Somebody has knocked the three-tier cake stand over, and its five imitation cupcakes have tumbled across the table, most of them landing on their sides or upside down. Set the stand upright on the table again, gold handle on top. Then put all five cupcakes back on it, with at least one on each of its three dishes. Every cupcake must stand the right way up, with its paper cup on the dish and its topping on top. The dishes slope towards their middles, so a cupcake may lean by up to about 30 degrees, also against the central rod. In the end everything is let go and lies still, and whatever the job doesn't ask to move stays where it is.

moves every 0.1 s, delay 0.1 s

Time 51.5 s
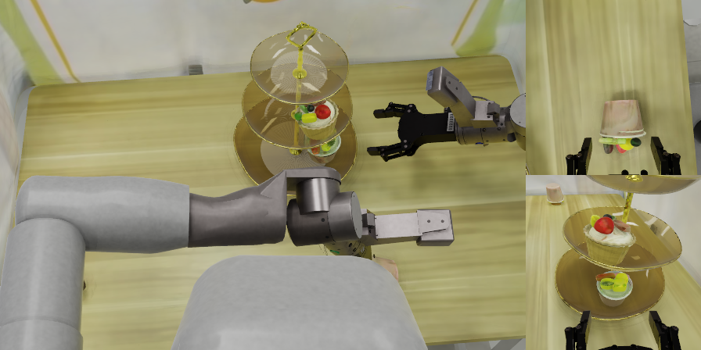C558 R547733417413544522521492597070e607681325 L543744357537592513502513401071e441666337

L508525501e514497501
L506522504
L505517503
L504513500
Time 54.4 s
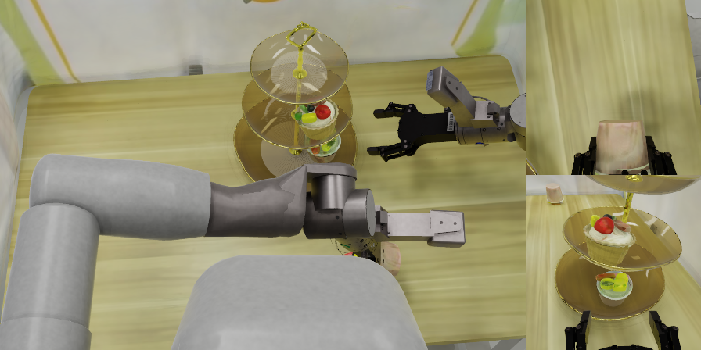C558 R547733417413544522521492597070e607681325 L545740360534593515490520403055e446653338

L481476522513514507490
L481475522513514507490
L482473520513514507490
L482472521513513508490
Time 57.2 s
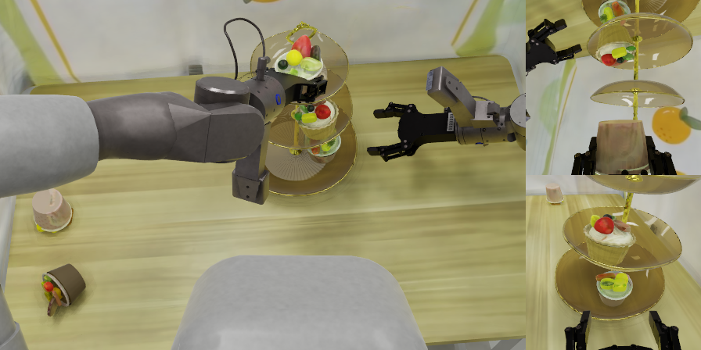C558 R547733417413544522521492597070e607681325 L512687410535559573408507539055e430608319

L495512519505505504490
L498511515503503502490
L501510512e495518512
L502509509e493520512
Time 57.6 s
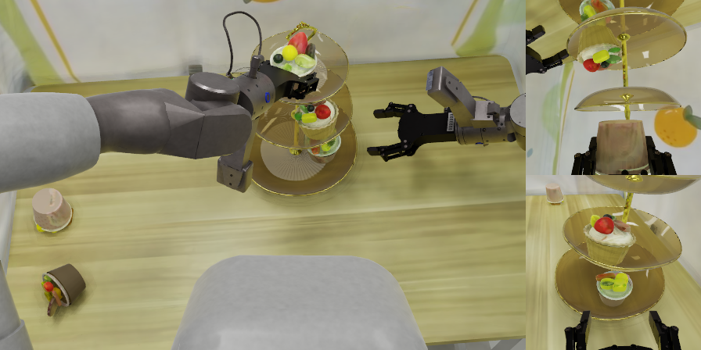C558 R547733417413544522521492597070e607681325 L511691416537557573410501544055e429613322

L502507506
L501503505
L501502504
L502504504
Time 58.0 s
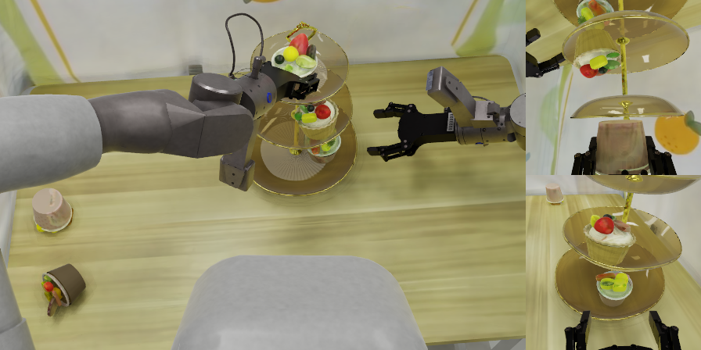C558 R547733417413544522521492597070e607681325 L512694417537557573410502544055e428618325

L502506504e496513507
L501506505e495515507
L500503503
L500500502
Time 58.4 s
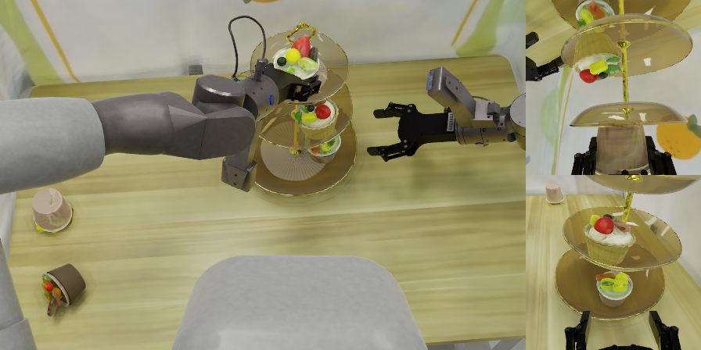C558 R547733417413544522521492597070e607681325 L513696418537557573410502544055e427621327

L499499502
L499499502
L499498502
L499498502
L499499502
L499499502
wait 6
L500499500501500500516
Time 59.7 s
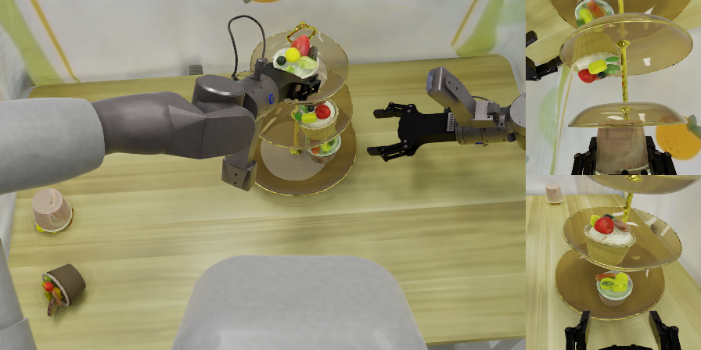C558 R547733417413544522521492597070e607681325 L512696418537557573410502544054e427621327

L500499499501500501516
L500500498500500501514
L500500497
L498497493
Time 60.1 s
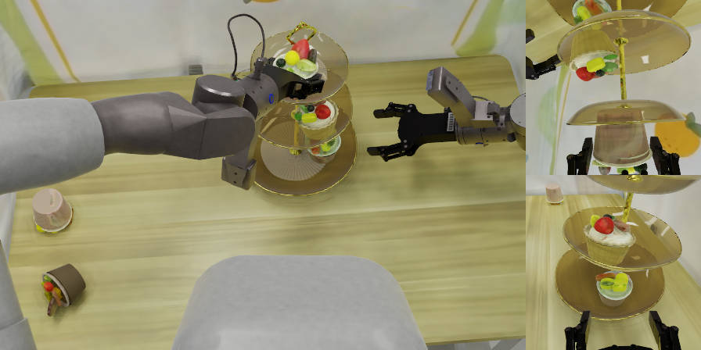C558 R547733417413544522521492597070e607681325 L512695419537556574410501544069e426621326

L496494488e487499495
L491487481e480495490
L489483474
L489482475
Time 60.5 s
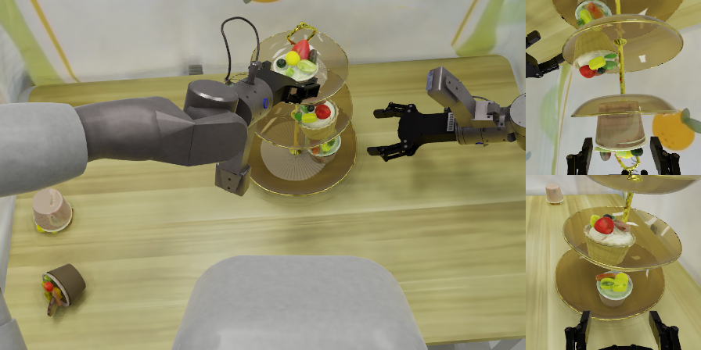C558 R547733417413544522521492597070e607681325 L509691412536556574410501543069e421619323

L491484478
L489482476
L488478473
L490475476
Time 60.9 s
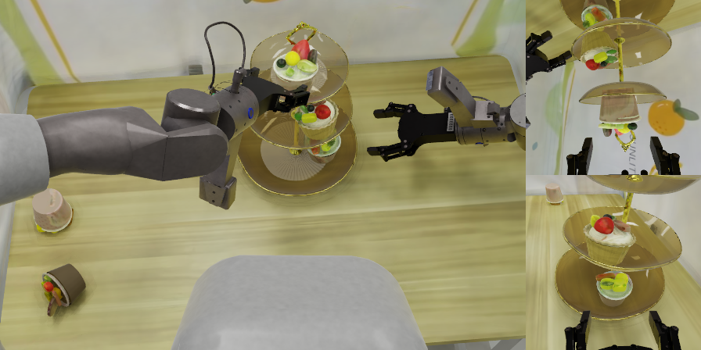C558 R547733417413544522521492597070e607681325 L504683403536557574410501543069e414614316

L492476481
L496486489
L499495496
L500501498
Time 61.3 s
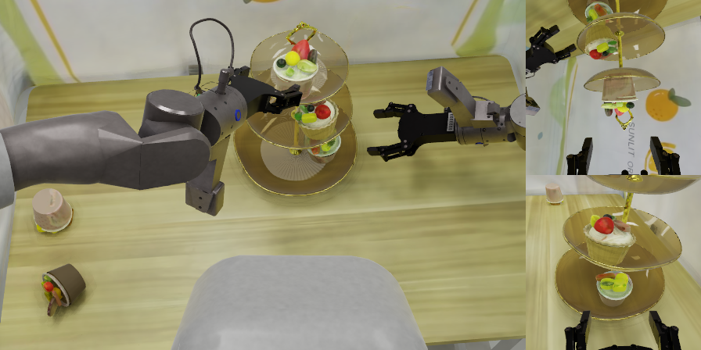C558 R547733417413544522521492597070e607681325 L502677398537556574410501544069e410612311

hold
hold
hold
L500501498
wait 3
L496505497496503503500
L492508494493506507500
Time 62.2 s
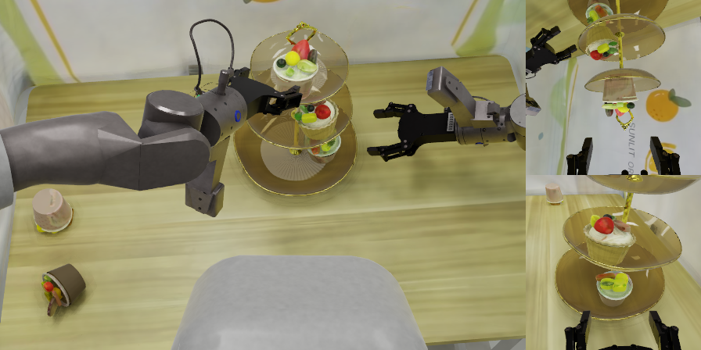C558 R547733417413544522521492597070e607681325 L502679397537559571411501546069e410611310

L486509495491507510500
L485510494490508511500
L483512494491508512500
L482514493491509513500
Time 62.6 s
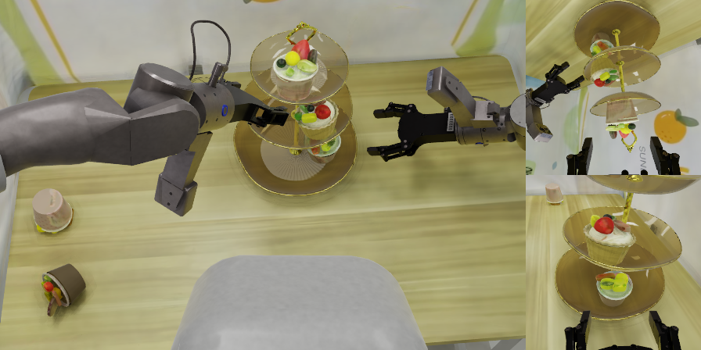C558 R547733417413544522521492597070e607681325 L497684393535574557418495557069e410610309

L480517492490509514500
L479518491491508514500
L477520490491507513500
L475523488491507513500e502506507
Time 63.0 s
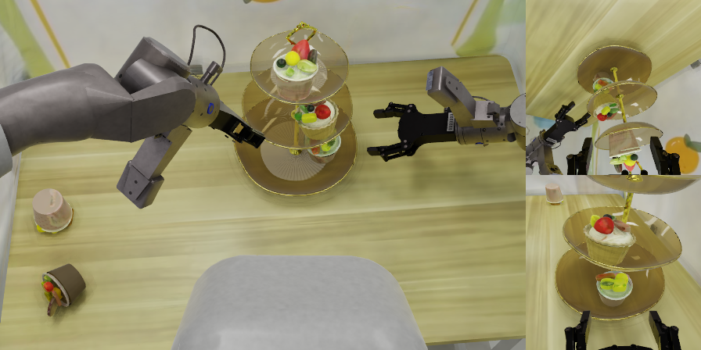C558 R547733417413544522521492597070e607681325 L488691388526587542427489568069e412609310

L483516493495504509500e500506506
L486516491495503508500
L480520489495504510500
L478522489495504510500
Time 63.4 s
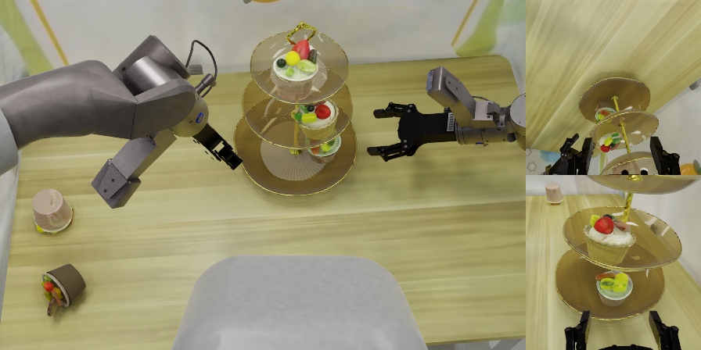C558 R547733417413544522521492597070e607681325 L480699383515593533434485573069e413610312

L478523487495503510500
L477525486495503511500
L475526485495503511500
L484517490496502507500
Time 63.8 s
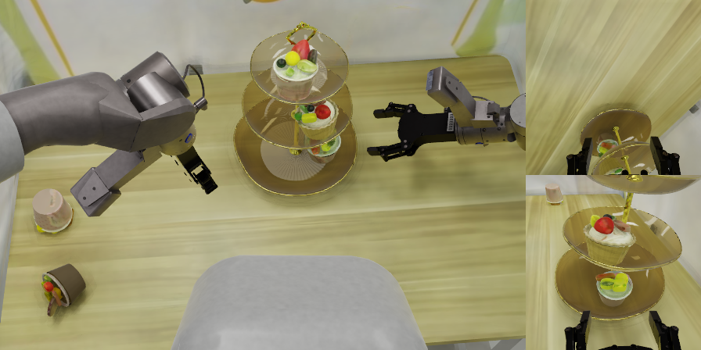C558 R547733417413544522521492597070e607681325 L470708378503596526439480577069e414611313

L484517490497501506500
L479520488497500508500
L473525484496500511500e506499503
L483516490497500507500e506498502
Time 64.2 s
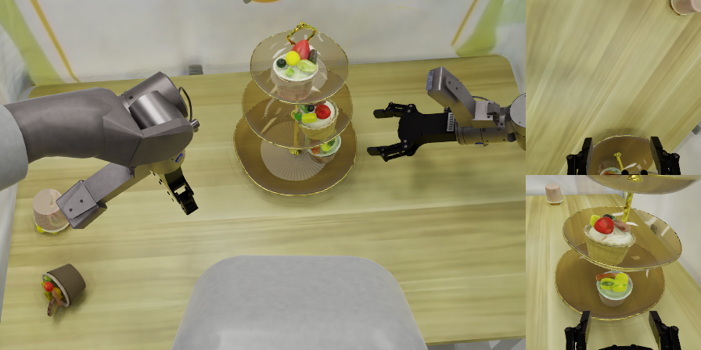C558 R547733417413544522521492597070e607681325 L462715374492597522442478578069e414611314

L483516490497499507500
L477518488498499508500
L472523483497499510500
L483516488497499506500
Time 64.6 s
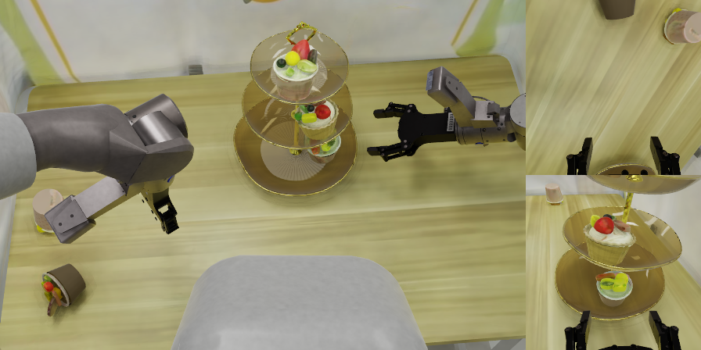C558 R547733417413544522521492597070e607681325 L454722369482596519443474578069e416611315

L483515489497498506500
L477517487498496509500
L471521483497496511500e501509508
L482514489498498506500e495511506
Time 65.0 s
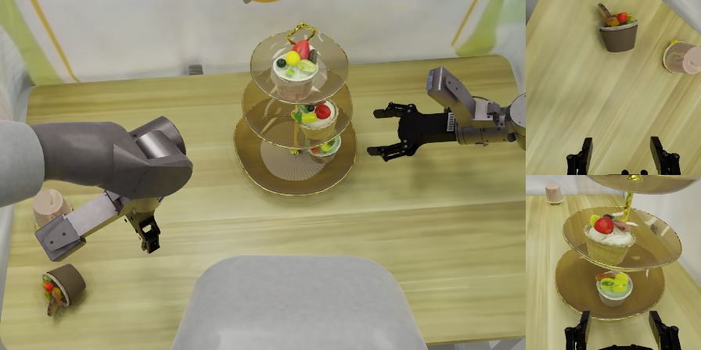C558 R547733417413544522521492597070e607681325 L445728364469594515443469576069e418612317

L483514488497497505500
L477516486497495508500
L473518484497494509500
L481512489498496507500e497511506
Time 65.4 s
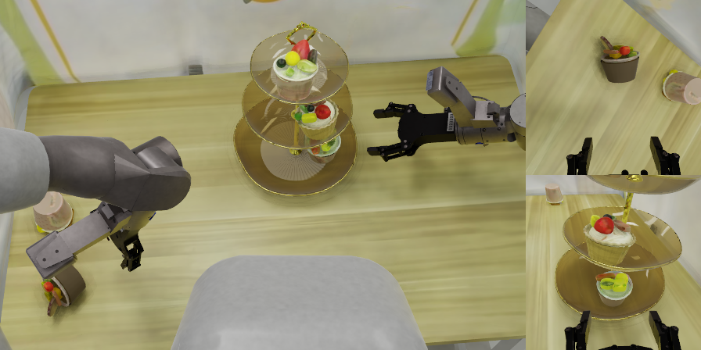C558 R547733417413544522521492597070e607681325 L437734359461591509441467574069e418615319

L484509491498497506500e493513506
L488510491498497504500
L487509493498497504500
L489507494499497504500
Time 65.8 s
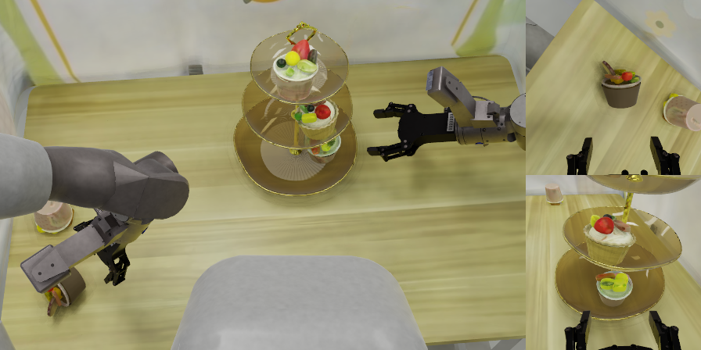C558 R547733417413544522521492597070e607681325 L431737355454589505440465572069e418618321

L491506496499497503500e492511503
L492505497e488514502
L495506496499498501500
L495504497
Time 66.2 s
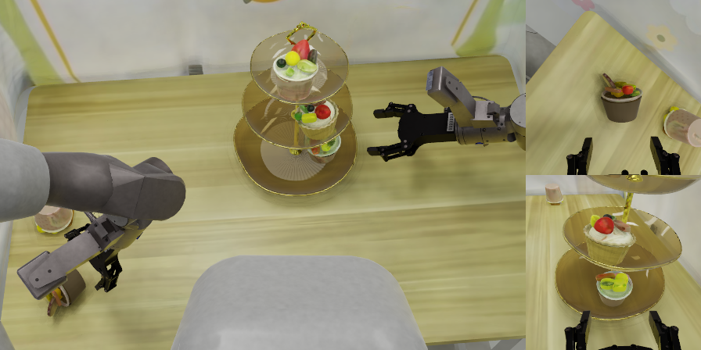C558 R547733417413544522521492597070e607681325 L428739353451587502439464570069e416621322

L494504497500499502500e494509502
L493503497500498503500e491512502
L498503496
L501502500
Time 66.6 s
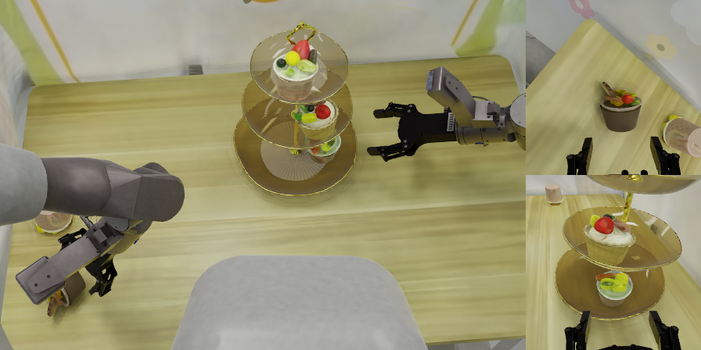C558 R547733417413544522521492597070e607681325 L425740352448585501439462569069e415623323

hold
hold
hold
L493508501497500500500
L487516502494500500500
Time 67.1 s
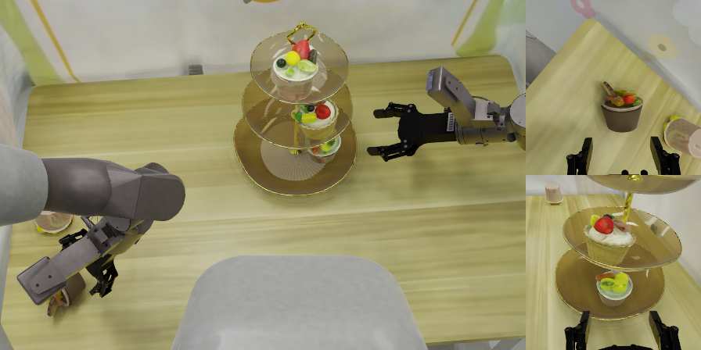C558 R547733417413544522521492597070e607681325 L425741352448585500439463570069e413626323

L483522501495499500500
L484524500496499499500e486526502
L486523498e487523500
L488521497
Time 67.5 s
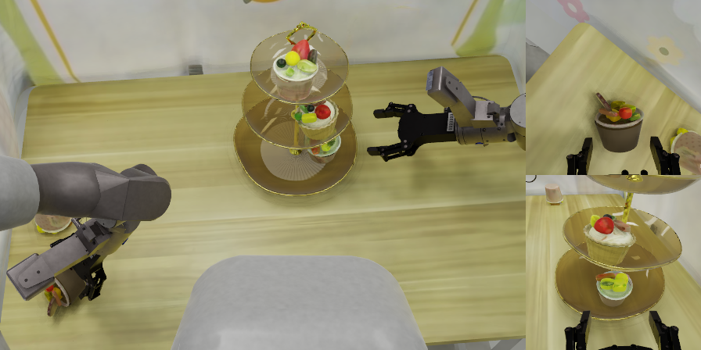C558 R547733417413544522521492597070e607681325 L418749353448585495439467572069e409634324

L492516497
L494512498
L496508500
L497506500
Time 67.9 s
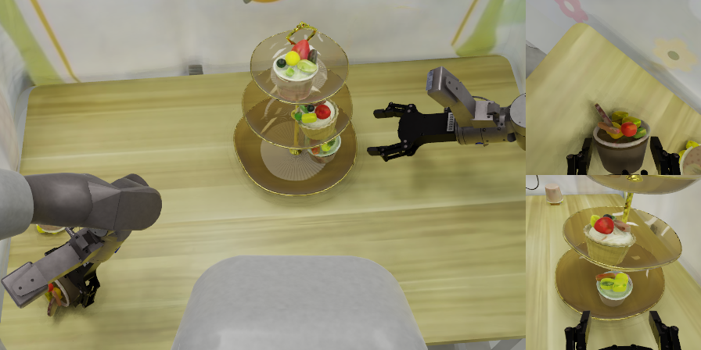C558 R547733417413544522521492597070e607681325 L415754352448585494439468572069e407639324

L498503500500500500460
L499502500500500500460
L500501501501500500460
L500500501501500500460
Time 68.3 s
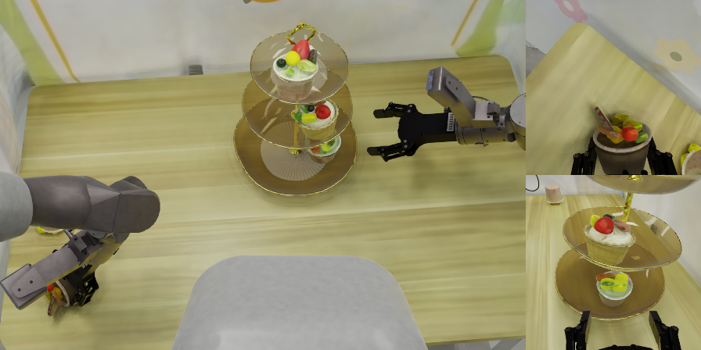C558 R547733417413544522521492597070e607681325 L415755352448585494439468572056e406640324

L500500500500500500460
L500500500500500500460
L500493500
L500485500
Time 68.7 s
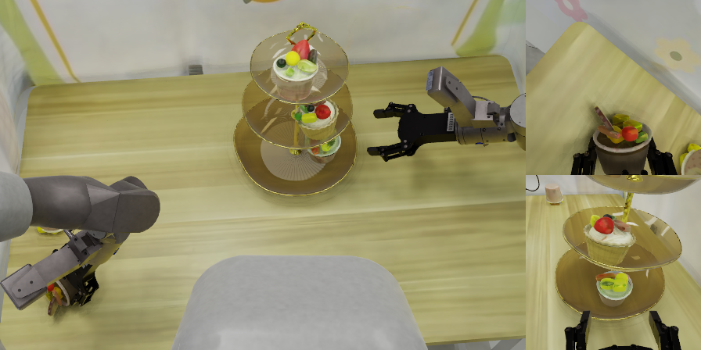C558 R547733417413544522521492597070e607681325 L415754352449586494438468572056e406637323

L499473500
L499465500
L498476502
L498490503
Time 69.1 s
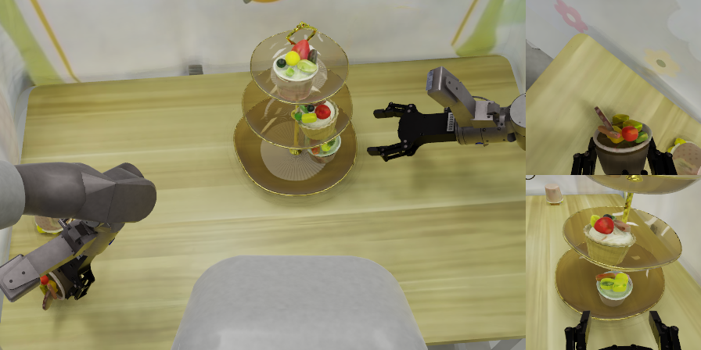C558 R547733417413544522521492597070e607681325 L415744352449586495438468572056e408630322

hold
hold
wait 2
L506501500500495500490
L513502501500490499490
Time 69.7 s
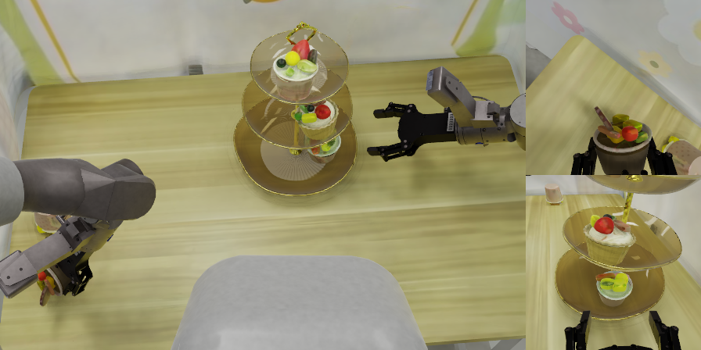C558 R547733417413544522521492597070e607681325 L416744351449586492436469570056e410628322

L519501505502487499490
L522501506502484498490
L525501507502483498490e515504509
L526501507502482497490e513505508
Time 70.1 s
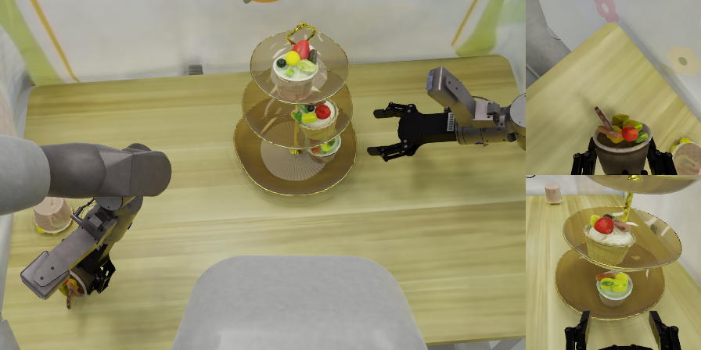C558 R547733417413544522521492597070e607681325 L426744352454587482421470553056e418627326

L529501507502482495490
L528499509502482495490
L527497511502482495490
L527495512502482494490e499507502
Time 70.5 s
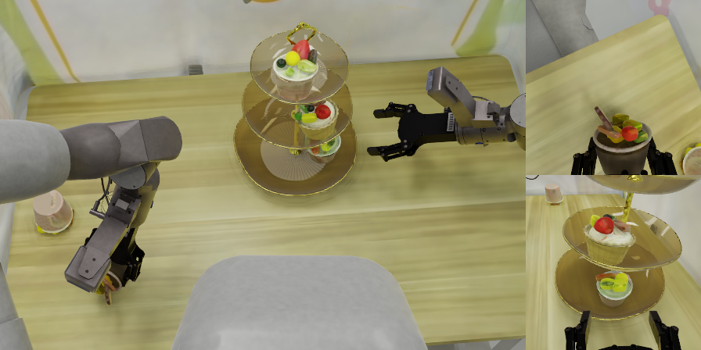C558 R547733417413544522521492597070e607681325 L438744354468591473408476530056e422628328

L527494513502482493490e492509501
L529495512502481491490
L528493514501482491490
L526491515501483491490
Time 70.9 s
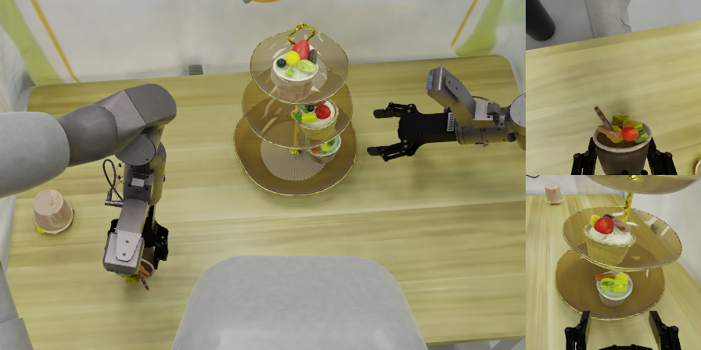C558 R547733417413544522521492597070e607681325 L451742358487594468401487504056e420630329

L524490517501483491490e484515499
L524490516500483490490e478520498
L526490516499483487490
L525489517499483488490
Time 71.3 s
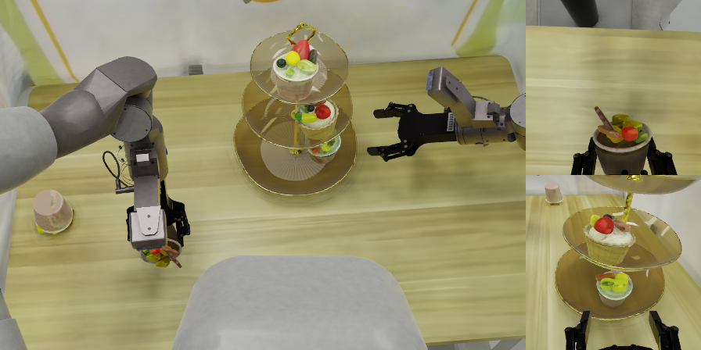C558 R547733417413544522521492597070e607681325 L461737364508594467402502481056e417634328

L521488519498483488490
L520488519498484488490e489516499
L517489520498485488490e488518499
L520488520497484486490
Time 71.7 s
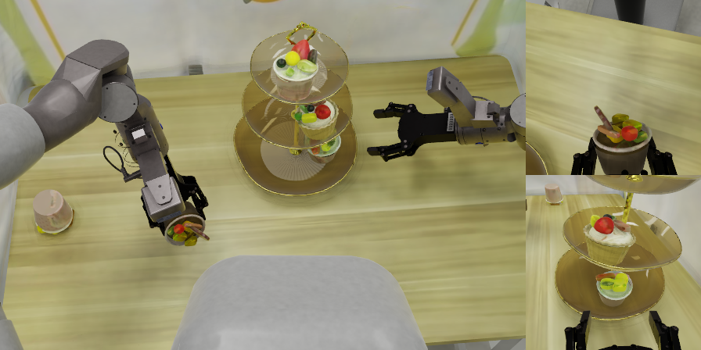C558 R547733417413544522521492597070e607681325 L470732372531590469410517459056e414638328

L517489521496484487490
L514489521496485488490
L512490520495485488490
L512490520495485487490
